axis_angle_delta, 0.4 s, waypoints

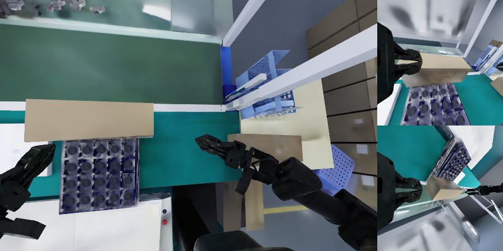R 310 38 274, 40 82 -41, 71 1 71, 0. L 301 493 318, 76 -34 -56, -60 0 -80, 0. Camera 303 194 875, 10 -20 -98, -3 -98 19

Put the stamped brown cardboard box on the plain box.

right position: 0.7 5.0 1.0; rotation: 0.77 -0.49 0.41 4.0
left position: 0.5 5.0 1.0; rotation: 0.50 -0.77 0.40 3.7
